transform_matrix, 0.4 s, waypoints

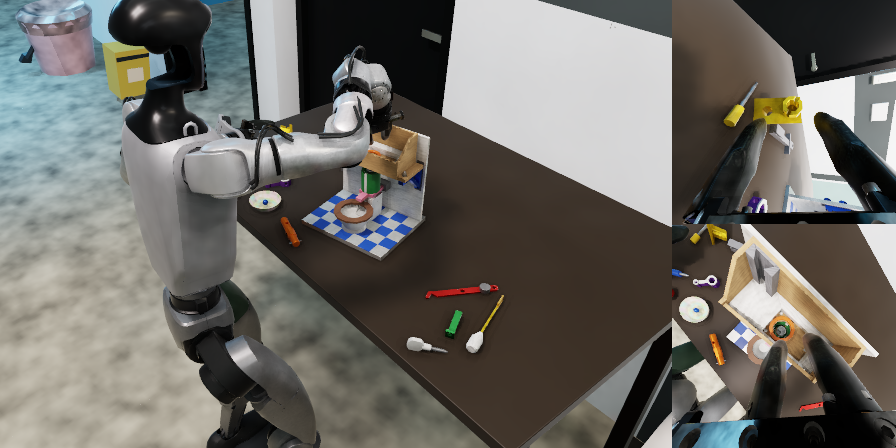R 383 -30 214, 37 33 -87, 89 -39 23, 17. L 331 329 74, 95 23 -23, 26 -14 95, 51. Camera -293 -829 783, 47 65 -60, 81 -58 0
right matrix: 0.266 0.891 0.369 0.383 0.859 -0.393 0.329 -0.030 0.438 0.230 -0.869 0.214; gripper: 0.017
left matrix: -0.186 0.264 0.946 0.331 0.963 -0.141 0.229 0.329 0.194 0.954 -0.228 0.074; gripper: 0.051

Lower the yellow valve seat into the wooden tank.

right matrix: 0.268 0.890 0.369 0.383 0.859 -0.394 0.327 -0.030 0.437 0.229 -0.870 0.213
left matrix: -0.203 0.264 0.943 0.376 0.956 -0.156 0.249 0.338 0.213 0.952 -0.220 0.067; gripper: 0.052
